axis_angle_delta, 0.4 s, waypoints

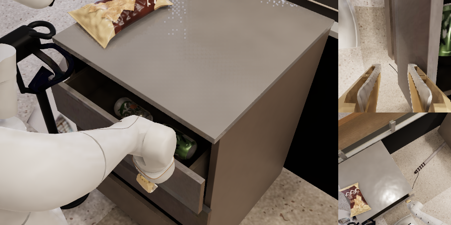R 273 -192 -163, 28 15 -95, 96 -10 26, 46. Camera -196 -593 758, 54 41 -74, 61 -79 0

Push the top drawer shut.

position: 5.3 0.1 -0.1; rotation: -0.22 -0.97 -0.04 2.3; gripper: 4.8
